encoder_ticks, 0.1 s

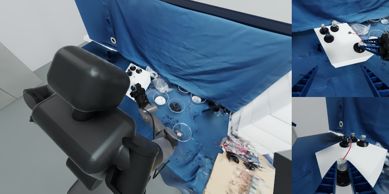R joints -42 -18 63 -69 143 11 91, 434 187 170, 50 86 -13, 86 -50 0, 23. L joints 23 27 29 -142 -122 -65 -76, 335 322 255, 79 -19 -58, -24 -97 0, 101. Camera -14 -255 945, 45 32 -83, 58 -81 0
1572,1847,2768,1267,3676,2177,3078,23,2309,2360,2378,432,658,1307,1188,101

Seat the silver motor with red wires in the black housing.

1574,1846,2767,1264,3677,2176,3076,40,2309,2360,2378,432,658,1307,1188,101
